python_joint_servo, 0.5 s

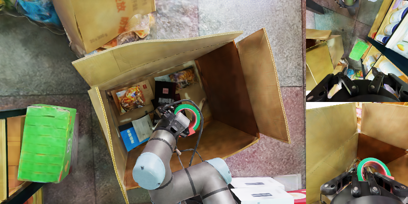R joints 88 -80 115 -145 -120 -126, 567 -272 590, 27 -51 -82, -88 -48 1, 25. L joints 73 -125 112 -102 -81 -15, 373 313 822, 45 2 -89, 0 100 2, 87. Camera 662 -153 1352, -5 -6 -100, -35 -93 8
right.servo_j([1.530, -1.394, 2.012, -2.537, -2.096, -2.200])
right.gripper.move(0.025)
left.servo_j([1.267, -2.188, 1.963, -1.781, -1.417, -0.268])
left.gripper.move(0.087)

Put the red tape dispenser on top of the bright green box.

right.servo_j([1.611, -1.554, 1.918, -2.418, -1.986, -2.483])
right.gripper.move(0.000)
